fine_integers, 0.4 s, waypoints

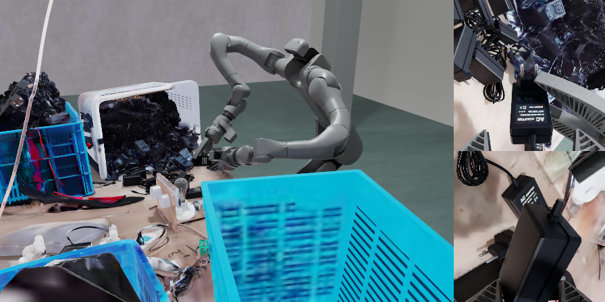R 483 -71 141, 70 28 -66, 42 58 70, 51. L 443 35 166, 17 -91 -37, -22 -40 89, 72. Camera 976 1688 843, -32 -88 -34, -94 34 0
48326,-7131,14096,9342,22337,7780,5060,44297,3515,16579,19605,-1045,3178,7210

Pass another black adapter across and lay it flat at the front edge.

48561,-7457,14148,9341,22280,7726,1008,44080,3199,16695,19580,-920,3143,7630
